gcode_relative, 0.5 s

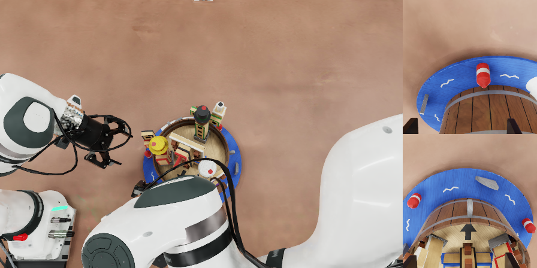R 52 79 227, 30 -7 -95, 36 93 5, 88. L 185 240 143, -16 -54 -83, 96 -29 1, 88. Camera 0 1 849, 32 1 -95, 1 -100 0

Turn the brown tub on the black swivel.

T1 G91 G1 X-1.5 Y-0.1 Z0.4 A0.1 B0.2 C-0.2 S88.5
T2 G91 G1 X0.4 Y-0.7 Z-0.4 A0.0 B0.0 C0.0 S88.2
